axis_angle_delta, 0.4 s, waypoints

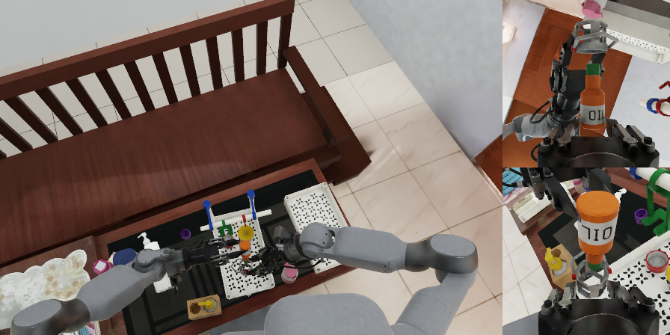R 303 69 206, -12 70 -71, 91 -20 -35, 44. L 349 81 320, 20 -98 -7, 91 21 -35, 35. Camera 65 52 1461, 44 -1 -90, -3 -100 -1

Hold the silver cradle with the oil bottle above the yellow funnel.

right position: 0.0 -0.1 -0.1; rotation: -0.22 -0.06 -0.97 0.1; gripper: 0.0
left position: -1.3 0.0 -3.1; rotation: 0.77 0.62 0.15 0.5; gripper: 0.0
